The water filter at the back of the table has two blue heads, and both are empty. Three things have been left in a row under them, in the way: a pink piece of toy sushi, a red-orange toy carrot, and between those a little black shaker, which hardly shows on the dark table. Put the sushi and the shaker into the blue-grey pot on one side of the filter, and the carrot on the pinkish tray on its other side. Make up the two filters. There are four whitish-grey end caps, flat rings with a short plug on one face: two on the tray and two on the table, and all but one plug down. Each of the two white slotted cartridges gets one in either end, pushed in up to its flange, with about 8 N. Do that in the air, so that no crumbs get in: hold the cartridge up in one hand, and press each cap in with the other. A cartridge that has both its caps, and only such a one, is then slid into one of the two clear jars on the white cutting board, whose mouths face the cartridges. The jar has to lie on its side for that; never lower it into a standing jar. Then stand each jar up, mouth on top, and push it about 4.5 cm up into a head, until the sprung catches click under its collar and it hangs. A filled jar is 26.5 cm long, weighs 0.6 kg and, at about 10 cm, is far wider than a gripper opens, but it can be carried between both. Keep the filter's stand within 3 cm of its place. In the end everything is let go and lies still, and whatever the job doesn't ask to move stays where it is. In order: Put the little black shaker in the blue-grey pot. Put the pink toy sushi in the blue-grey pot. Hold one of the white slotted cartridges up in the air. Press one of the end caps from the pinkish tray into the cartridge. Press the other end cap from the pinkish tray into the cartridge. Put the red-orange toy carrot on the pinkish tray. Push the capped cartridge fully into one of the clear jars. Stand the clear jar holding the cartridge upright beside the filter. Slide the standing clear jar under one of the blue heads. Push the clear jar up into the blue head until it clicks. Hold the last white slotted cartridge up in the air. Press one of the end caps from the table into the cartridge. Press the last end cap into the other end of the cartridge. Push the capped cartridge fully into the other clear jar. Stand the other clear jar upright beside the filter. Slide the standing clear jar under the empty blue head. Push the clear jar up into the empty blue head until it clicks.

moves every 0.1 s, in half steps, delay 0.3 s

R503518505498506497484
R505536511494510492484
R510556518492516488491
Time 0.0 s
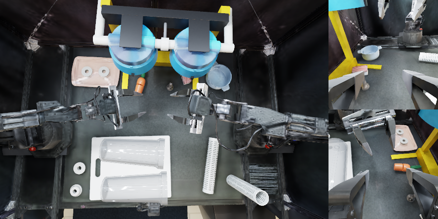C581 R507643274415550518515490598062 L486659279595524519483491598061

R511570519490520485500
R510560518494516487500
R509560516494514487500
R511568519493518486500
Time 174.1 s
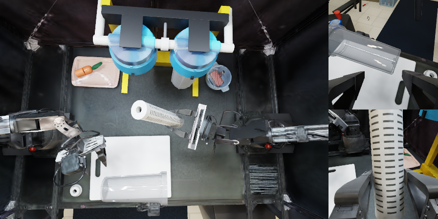C581 R507650264404512527526491596048 L444665216525561425595501532060

R500506493 L455524456493528500500
R499508496 L451524456493530500500
R499512496 L443524456493532500500
R499510496 L447520459493528500500
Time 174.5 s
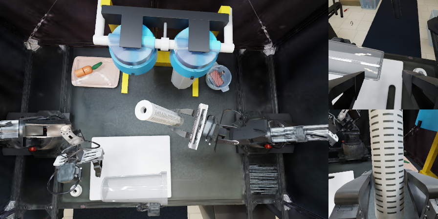C581 R507648264404506527526490596048 L436670208511559420599501515060

R501510497 L441522460491528501500
R499512496 L435524462491530501500
R499510496 L440518466491528501500
R499506496 L440524469491528501500
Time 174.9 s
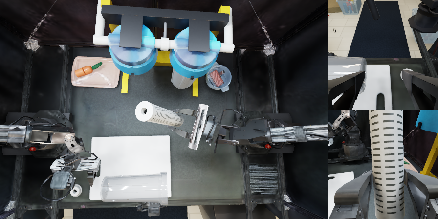C581 R507648264404506527526489596048 L428675201497556417600500497060

R501504497 L436532471491528501500
L448526477492522503500
L458536481494518502500
L462552480494520502500
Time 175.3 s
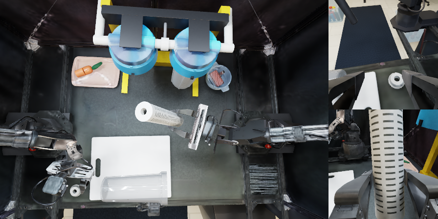C581 R507649264404507527526489596048 L417680195482553417598499478060

L471542486497514502500
L480544489498510504500
L489548491498508501500
L490550490498508501500
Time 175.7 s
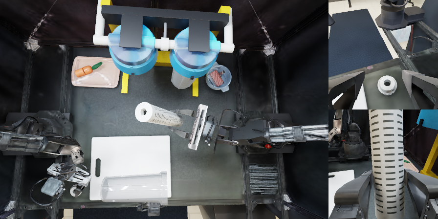C581 R507649263404507527526489596048 L411688191471551419594499466060

L491532494
L495524496
L498522497
L498522497497502499500
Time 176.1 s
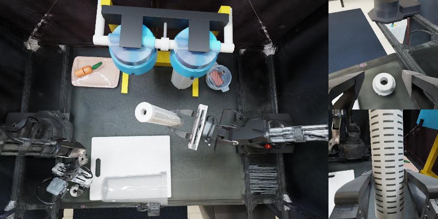C581 R507649263404507527526489596048 L409697190467551420592500462060

L498518497
L499512498
L502506499
L500506500
